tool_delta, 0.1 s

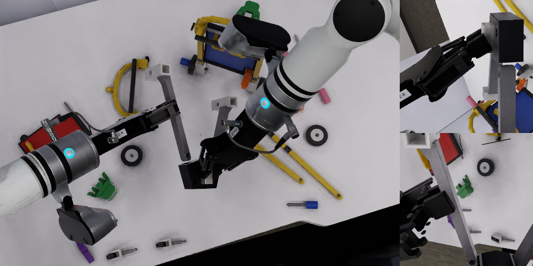R 16 727 138, -47 79 -38, 83 55 12, 14. L -50 701 224, 73 42 54, -56 82 12, 16. Camera 978, 0 97 26, 100 0 0

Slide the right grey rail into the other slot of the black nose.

R500500500500500500486 L503501499500500500484
